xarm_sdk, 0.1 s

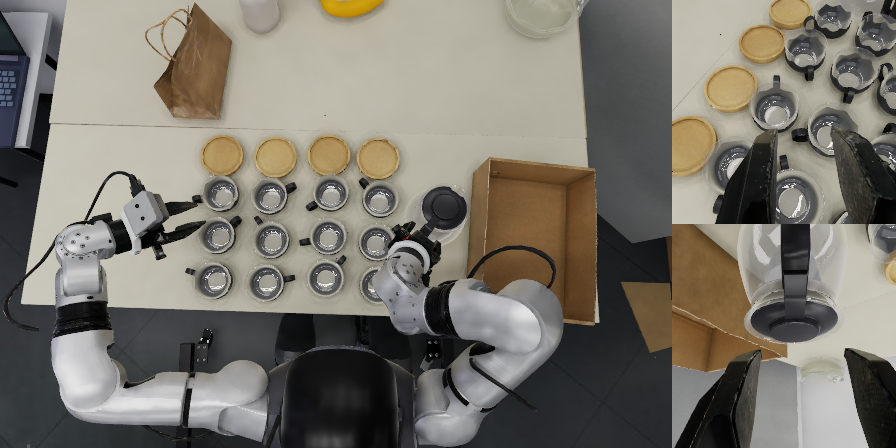R 256 -135 179, 50 -37 -78, 60 80 1, 41. L 274 248 212, 41 -72 -56, -87 -49 1, 26. Camera 142 1 896, 18 2 -98, 3 -100 -1
right.set_servo_cartesian([256.3, -134.6, 178.8, 179.5, 38.6, 142.6])
right.set_gripper_position(422)
left.set_servo_cartesian([273.7, 248.0, 212.0, 179.4, -56.1, -60.0])
left.set_gripper_position(273)

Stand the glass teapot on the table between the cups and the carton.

right.set_servo_cartesian([253.9, -135.1, 175.8, 180.4, 37.9, 143.1])
right.set_gripper_position(438)
left.set_servo_cartesian([273.6, 247.9, 212.1, 179.4, -56.0, -60.0])
left.set_gripper_position(278)
